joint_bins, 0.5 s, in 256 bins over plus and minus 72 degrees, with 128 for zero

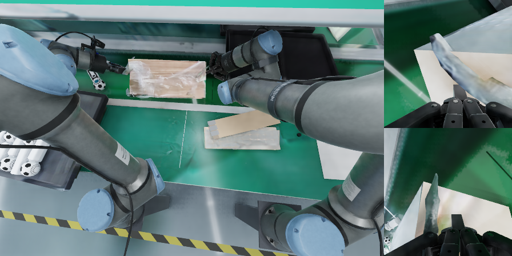R joints -62 -119 -108 -10 118 82, 607 14 119, 20 65 -73, -64 -48 -60, 0. L joints -49 -110 -108 -69 45 77, 583 385 122, 30 -67 -68, -58 -69 43, 0. Camera 73 -6 758, 36 10 -93, 11 -99 -6

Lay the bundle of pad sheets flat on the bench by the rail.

134 128 111 171 113 122 0 135 135 111 144 114 146 0
